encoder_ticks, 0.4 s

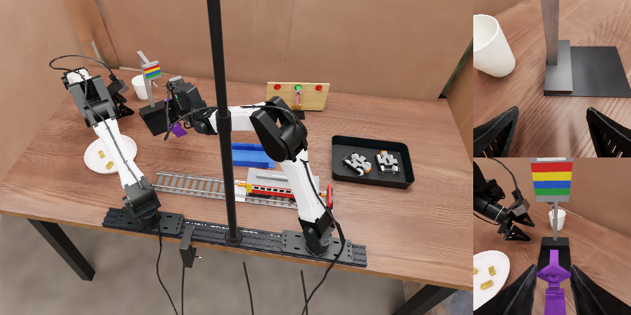R joints 60 121 88 10 14 7, 350 266 201, 67 67 -32, 70 -71 -3, 33. L joints 42 144 123 -67 49 90, 445 492 71, 53 -54 -66, -74 -68 -3, 71. Camera -472 -96 919, 65 11 -75, 17 -99 0
2730,3422,3052,2167,2210,2129,33,2523,3689,3446,1284,2603,3074,71

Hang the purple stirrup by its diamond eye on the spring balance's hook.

2730,3422,3052,2167,2210,2129,0,2507,3704,3431,1305,2613,3061,70
